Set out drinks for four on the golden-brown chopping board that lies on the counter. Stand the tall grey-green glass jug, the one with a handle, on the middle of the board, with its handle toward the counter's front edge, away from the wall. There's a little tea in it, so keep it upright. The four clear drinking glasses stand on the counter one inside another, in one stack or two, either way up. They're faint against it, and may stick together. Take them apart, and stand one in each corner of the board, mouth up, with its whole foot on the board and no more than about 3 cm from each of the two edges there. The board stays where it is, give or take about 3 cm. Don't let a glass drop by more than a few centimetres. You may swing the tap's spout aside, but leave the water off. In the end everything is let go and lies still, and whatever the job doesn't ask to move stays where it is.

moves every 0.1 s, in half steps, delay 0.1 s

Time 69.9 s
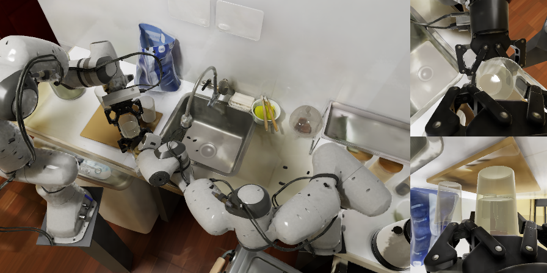C557 R421778438454537580413500450074e533717324 L425767431519587455408500461075e378636371

R504512501 L506408497
R506522499 L508404497
R510534498 L512404496
R514546498 L514404496494502499490
R516556499494504499490e497508505 L518406497493502497490
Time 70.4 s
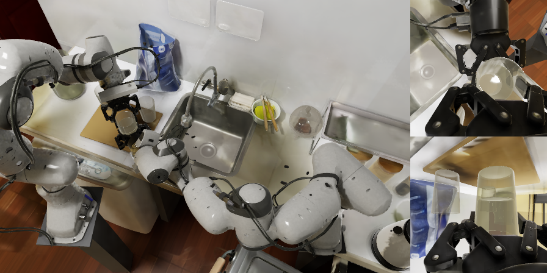C557 R419771438452535581414500449074e533715324 L423761431519588456408500460075e377636365

R518564499493504497490e497510507 L520408497493502497490
R520570499493504497490 L522408498493502497490
R522576498493504497490 L522408498493502495490
R522580500493504495490 L522406498493502495490
R520570501495504495490 L518414501495504497490
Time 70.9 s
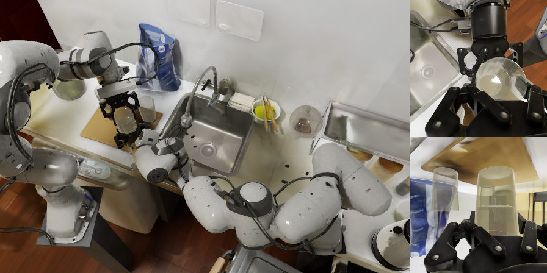C557 R421777437454538580413499450074e533714324 L425753430520587455408500460075e376636362

R507520503 L507442503
R498492502 L502468502
R498492500 L499482504494502499490
R498492500 L499486504494502499490
R498492500 L499488504494502499490
